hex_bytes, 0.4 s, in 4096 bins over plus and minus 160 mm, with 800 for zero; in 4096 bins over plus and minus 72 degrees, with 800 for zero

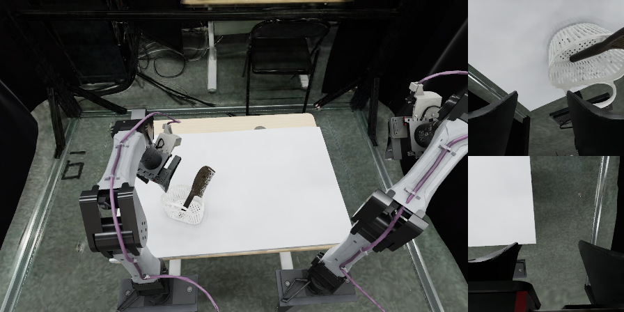R 446 607 424, -3 86 52, 100 -1 6, 87. L -235 780 429, 12 99 11, 90 -6 -44, 70. Camera 923, 0 83 56, 100 -1 0

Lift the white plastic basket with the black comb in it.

8008008008008008000007E184C89A80E811821972
